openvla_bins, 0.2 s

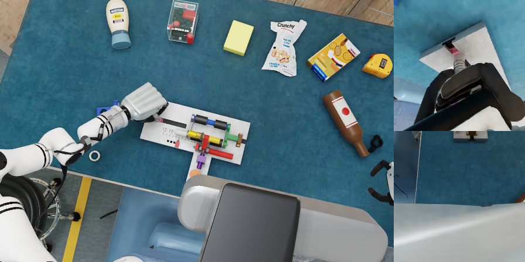R 442 129 926, -55 1 83, 26 -95 18, 28, tips -31 80 135, -35 122 134, -30 80 72, -46 83 67, -64 89 60. L -122 -43 1103, 36 52 78, 72 -68 12, 15, tips 33 85 131, 38 116 130, 32 81 71, 49 85 65, 65 90 57. Camera 1125, 0 -19 -98

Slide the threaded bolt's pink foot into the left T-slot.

128 128 128 128 128 128 80 128 128 128 128 128 128 128 128 128 128 128 128 128 128 128 132 129 128 128 128 128 0 128 128 128 128 128 128 128 128 128 128 128 128 128 128 128
